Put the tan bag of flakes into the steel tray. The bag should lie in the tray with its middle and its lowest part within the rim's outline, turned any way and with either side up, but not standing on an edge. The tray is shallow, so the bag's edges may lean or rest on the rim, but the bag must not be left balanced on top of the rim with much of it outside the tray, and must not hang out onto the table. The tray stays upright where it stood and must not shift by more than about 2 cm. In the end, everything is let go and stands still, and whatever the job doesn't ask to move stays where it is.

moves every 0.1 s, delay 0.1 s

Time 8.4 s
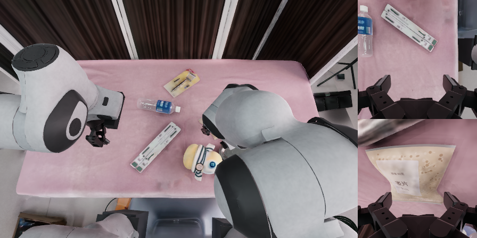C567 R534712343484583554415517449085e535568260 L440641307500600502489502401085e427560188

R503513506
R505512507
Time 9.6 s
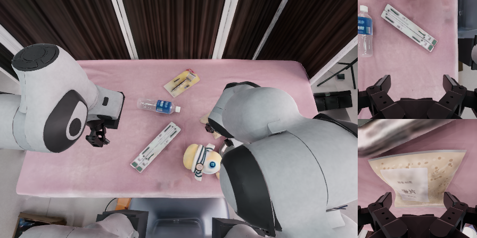C567 R538714345478584550413507452085e539569263 L440641307500600502489502401085e427560188

R500510505497500506500
R499509504498500504500e500506508
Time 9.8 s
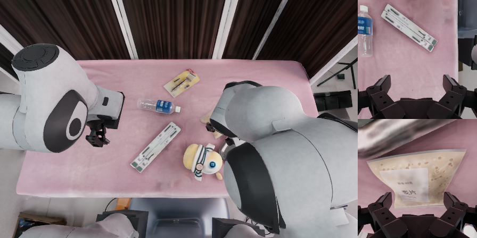C567 R539714346476584549412504452085e540569263 L440641307500600502489502401085e427560188

R498509503498500503500e498506507
R497509502
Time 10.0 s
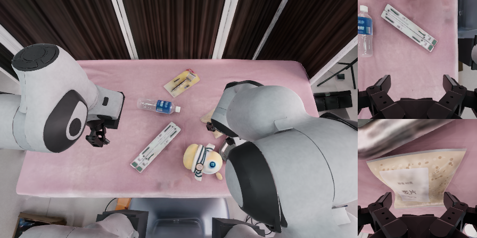C567 R539714346476584549412502453085e541569264 L440641307500600502489502401085e427560188

R498509502
R499509502
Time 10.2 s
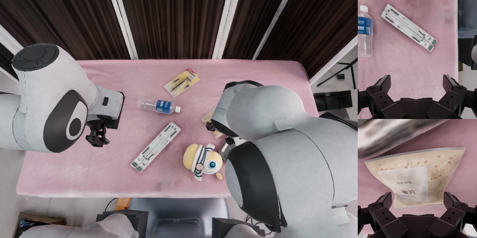C567 R539714346475583549412501452085e541569264 L440641307500600502489502401085e427560188

R500507502
R501505503
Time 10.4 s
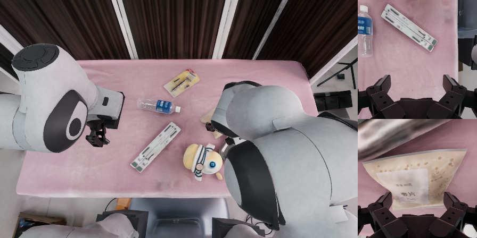C567 R538715346474584548412500452085e540570264 L440641307500600502489502401085e427560188

R501503503
R501502503
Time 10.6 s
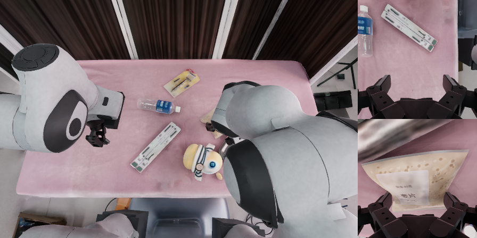C567 R538716346473584548412499452085e540570265 L440641307500600502489502401085e427560188

R501501502
R501501502
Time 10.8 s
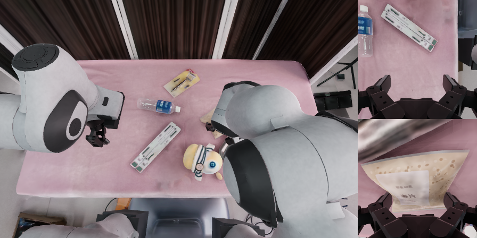C567 R538716346473584548412499452085e540570265 L440641307500600502489502401085e427560188

hold
hold
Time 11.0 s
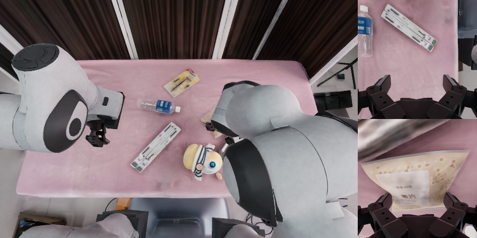C567 R538716347473584548412500452085e540570265 L440641307500600502489502401085e427560188

hold
hold
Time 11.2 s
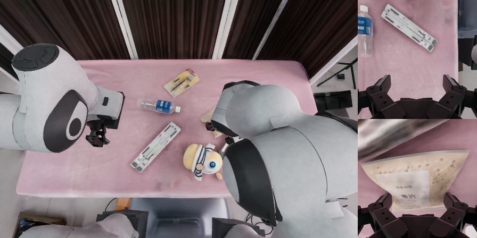C567 R538716347473584548412500452085e540570265 L440641307500600502489502401085e427560188

hold
R501500499500500499460
R501500499500500499460
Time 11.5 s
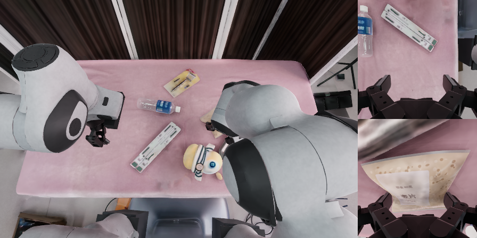C567 R538716347473584548412500452084e540570265 L440641307500600502489502401085e427560188

R501500498500500499460
R501500498500499499460
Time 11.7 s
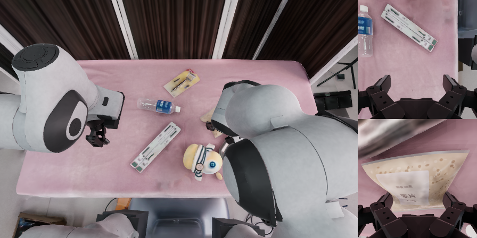C567 R538716347473584548412500452081e540570265 L440641307500600502489502401085e427560188

R500493498500499499460
R500486498
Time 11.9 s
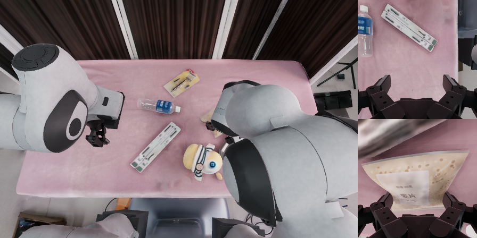C567 R538716347473584548412500452081e540570265 L440641307500600502489502401085e427560188

R501470497500498499490
R501455496500498500490
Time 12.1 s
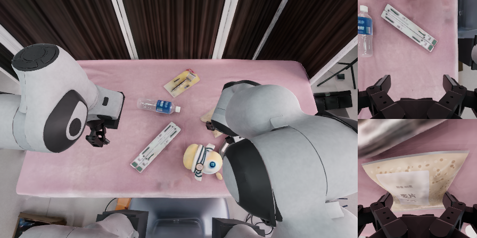C567 R538716347473584548413500451081e540570265 L440641307500600502489502401085e427560188

R510445483500496500490
R518439470501495501490
